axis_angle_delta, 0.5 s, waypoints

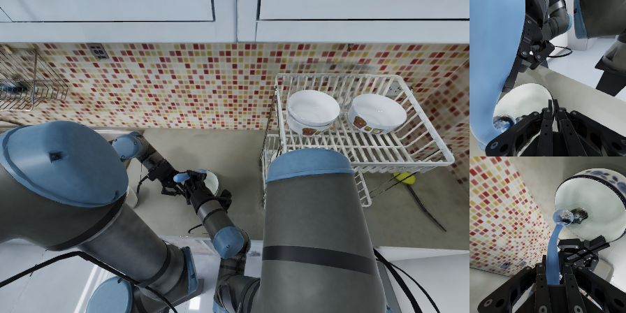R 378 197 175, 77 57 -27, -55 40 -73, 29. L 342 223 70, -49 -65 -58, -70 69 -18, 7. Camera 75 -7 758, 57 5 -82, 5 -100 -2

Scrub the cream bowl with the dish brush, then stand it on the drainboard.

right position: 0.8 -1.2 0.4; rotation: 0.52 0.84 0.13 30.9; gripper: 0.0
left position: 0.0 0.0 0.1; rotation: -0.52 0.85 0.06 0.3; gripper: 0.0
